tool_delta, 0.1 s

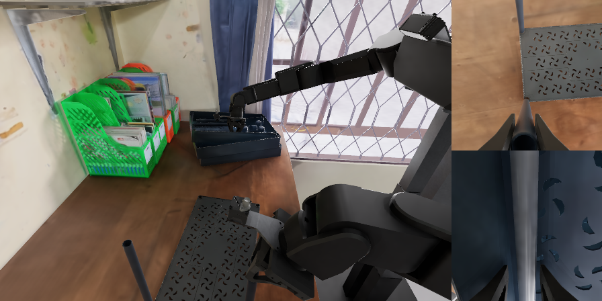R 41 551 951, -8 93 -37, -19 35 92, 27. L 44 355 204, -52 84 14, 27 1 96, 17. Camera 663, 0 55 83, 100 0 0

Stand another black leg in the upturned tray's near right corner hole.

R499500504500499500501 L497502508499500501483
